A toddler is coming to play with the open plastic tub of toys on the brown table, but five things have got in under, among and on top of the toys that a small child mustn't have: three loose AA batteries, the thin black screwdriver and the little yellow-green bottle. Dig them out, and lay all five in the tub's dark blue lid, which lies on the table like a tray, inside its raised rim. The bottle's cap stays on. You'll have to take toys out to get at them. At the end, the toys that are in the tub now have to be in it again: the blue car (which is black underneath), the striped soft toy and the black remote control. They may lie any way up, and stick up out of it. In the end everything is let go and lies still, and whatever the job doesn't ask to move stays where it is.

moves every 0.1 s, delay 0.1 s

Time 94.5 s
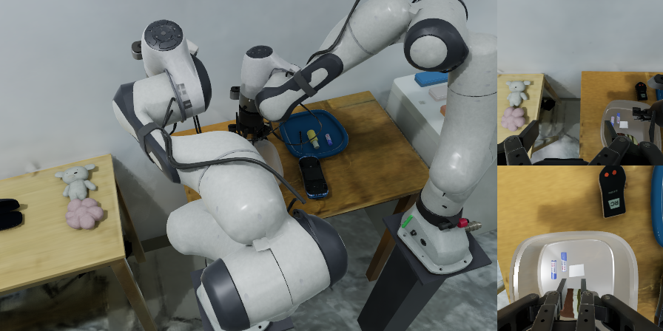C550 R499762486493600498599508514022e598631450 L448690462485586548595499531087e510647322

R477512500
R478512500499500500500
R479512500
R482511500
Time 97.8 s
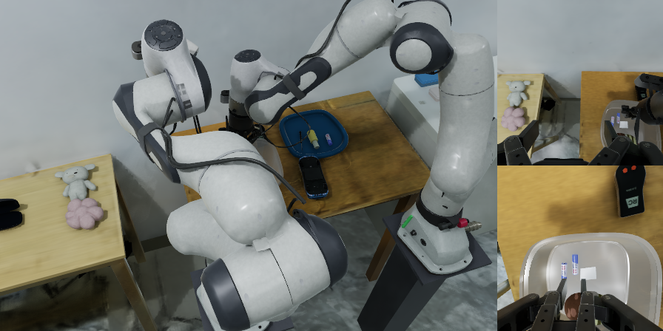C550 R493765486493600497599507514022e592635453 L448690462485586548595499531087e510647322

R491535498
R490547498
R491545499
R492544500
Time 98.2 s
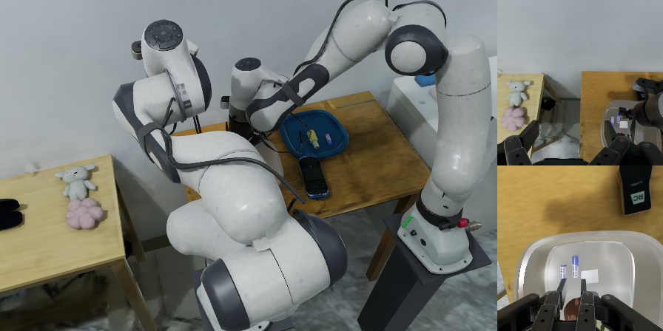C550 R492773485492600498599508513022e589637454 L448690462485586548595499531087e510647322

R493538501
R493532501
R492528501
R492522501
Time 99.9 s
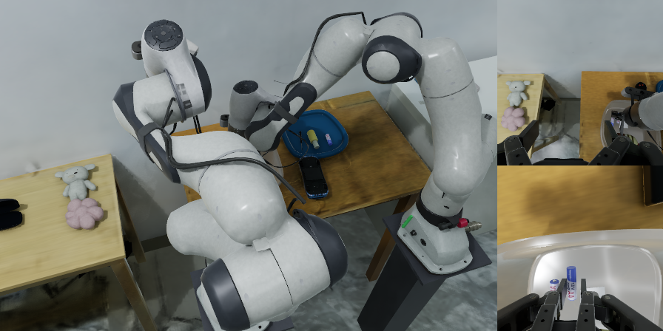C550 R491790485492600497599508513022e581646459 L448690462485586548595499531087e510647322

R499504500
hold
hold
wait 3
R499501501500500500478
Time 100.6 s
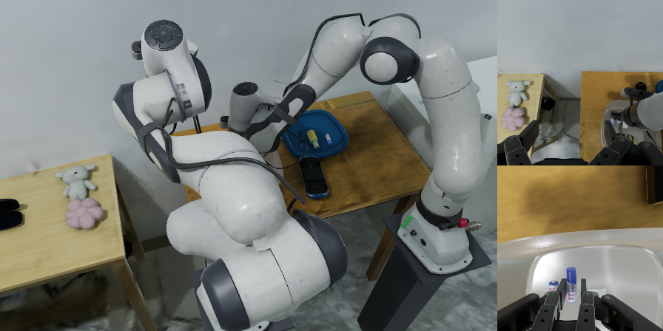C550 R491790485492600498599508513022e581647459 L448690462485586548595499531087e510647322

R499501501500500500478
R499501500500500500478
R500501500500500500487
R500501500500500500487
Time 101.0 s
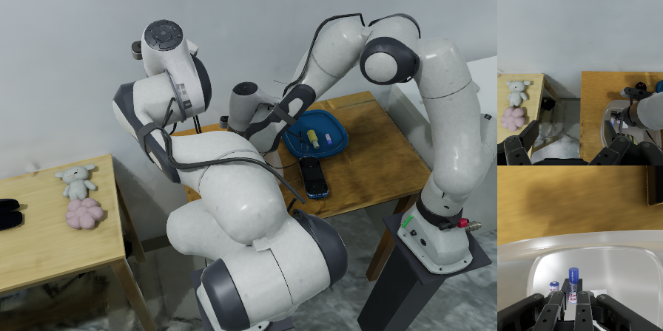C550 R490790485492600498599508513013e581647459 L448690462485586548595499531087e510647322

R500501500500500500487
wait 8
R503488498
R506475496
R509454496
R512434495
R522419497499500498490
R524432495
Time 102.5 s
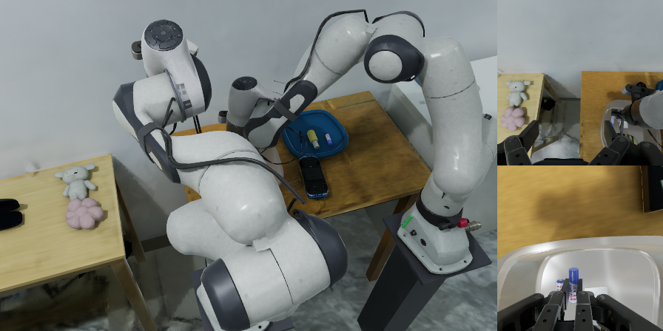C550 R489781486492600500599508513013e584643456 L448690462485586548595499531087e510647322

R533432497
R542451503
R550465509497498499490
R555474514497497499490
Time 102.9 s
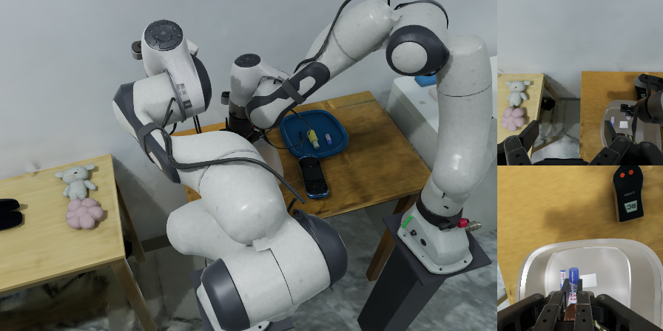C550 R495766490493600500599507511013e592635453 L448690462485586548595499531087e510647322

R545482507497497499490
R544486507497498499490
R544488508497498499490
R549489511497497499490
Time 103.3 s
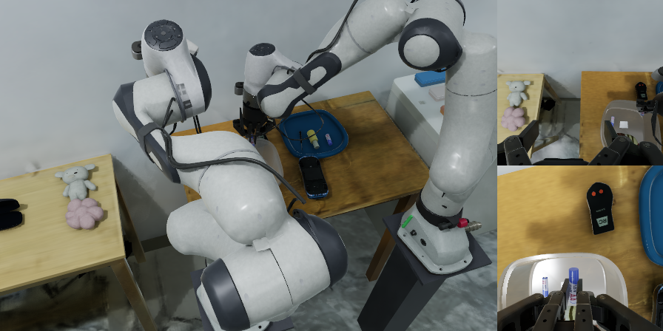C550 R505764497495600500599505511013e598631452 L448690462485586548595499531087e510647322

R541488508498497500490
R543487510498498500490
R544487511
R548487514498498500490
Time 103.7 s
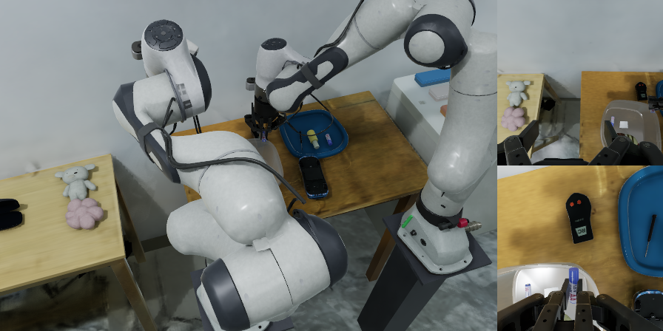C550 R517764504496600500599504511013e602629453 L448690462485586548595499531087e510647322

R541488509498498501490
R542488511498498501490
R542488511498498501490
R546488514498497501490
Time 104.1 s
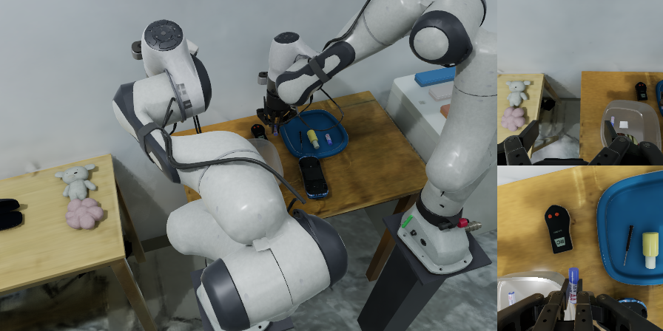C550 R525764510497600500599503511013e606628453 L448690462485586548595499531087e510647322

R538488508498497501490
R540488509
R541488509
R545489512499498501490
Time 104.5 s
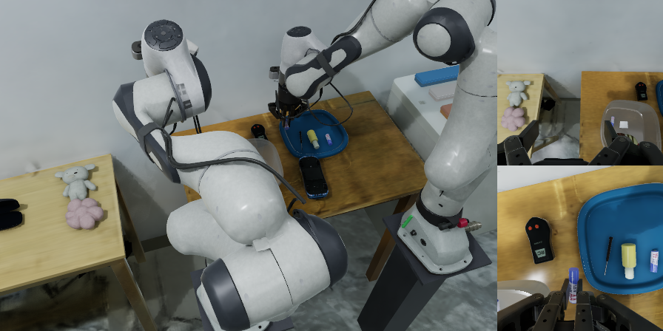C550 R535764516498600499599502512013e609627453 L448690462485586548595499531087e510647322

R538489507
R539489508
R539489509
R544489513498498501490
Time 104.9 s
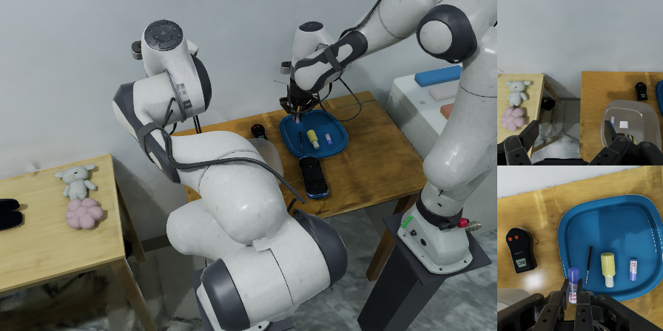C550 R545764523499600500599501511013e611626454 L448690462485586548595499531087e510647322

R536489508498498502490
R537489509498498501490
R538489508498498501490
R542489510498498501490
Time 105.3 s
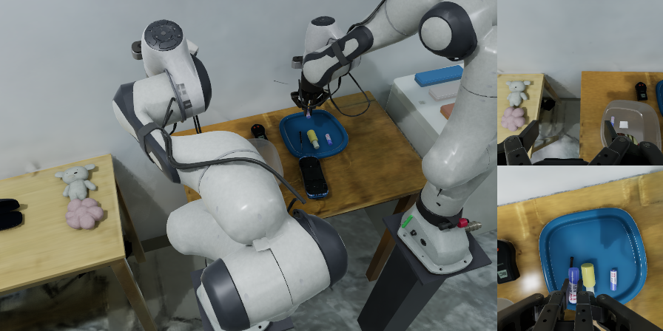C550 R554764530499600500599501511013e614626455 L448690462485586548595499531087e510647322

R535489505498497501490
R535496505498497501490
R534504504498497501490
R536511506498497501490
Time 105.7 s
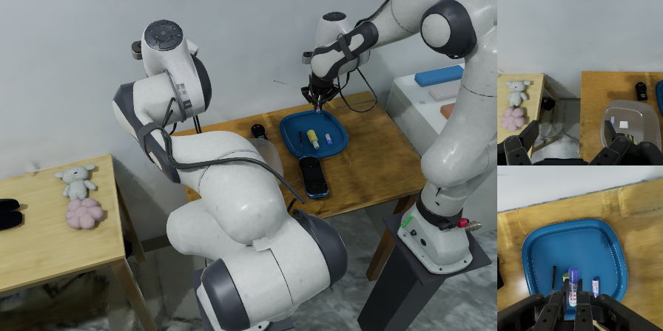C550 R564764536500600500599500511013e615626457 L448690462485586548595499531087e510647322

R529525503498498501490
R520536500
R511542496499497501490
R505535494499497501490
